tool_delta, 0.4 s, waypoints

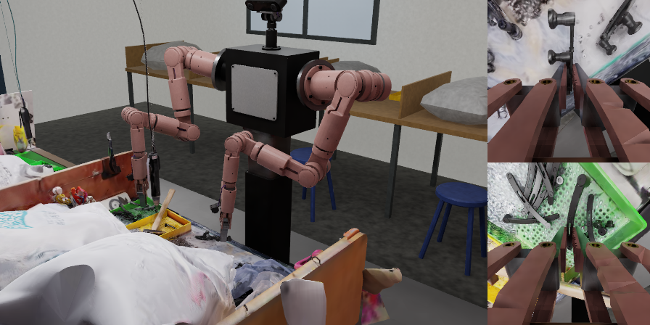R -383 788 1712, 2 100 -3, 8 3 100, 7. L -69 809 1481, -11 99 -1, -14 -1 99, 7. Base. Camera 852, 0 34 94, 100 0 0

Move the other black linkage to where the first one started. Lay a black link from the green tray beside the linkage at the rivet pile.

R439514446522515535493 L471452488499501512493 B500500500
